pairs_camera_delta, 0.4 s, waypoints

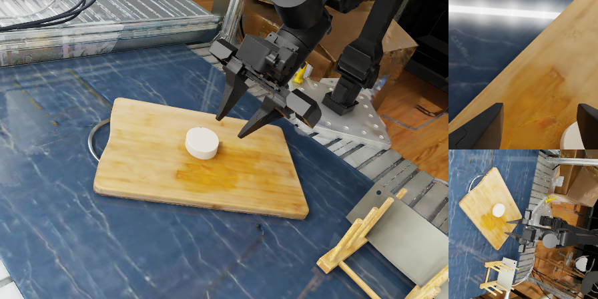R 13 -40 555, -61 79 10, -70 -59 40, 42. Camera 427, 27 -75 -61

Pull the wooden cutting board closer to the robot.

position x=+45 y=-70 z=+30 rotation rx=-6.4 ry=-2.5 rz=+5.1 grip=+29
